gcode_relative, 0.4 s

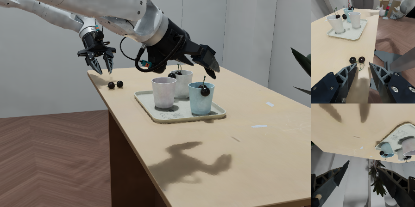R 575 -289 184, 77 29 -57, -35 93 -1, 76. L 425 300 58, 20 -72 -67, -96 -27 0, 32. Camera 226 -1165 387, 25 92 -30, 97 -26 0

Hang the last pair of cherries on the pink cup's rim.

T1 G91 G1 X0.3 Y0.3 Z0.6 A0.0 B0.0 C0.0 S75.9
T2 G91 G1 X4.0 Y-8.3 Z-23.6 A-0.3 B0.0 C-0.4 S31.8
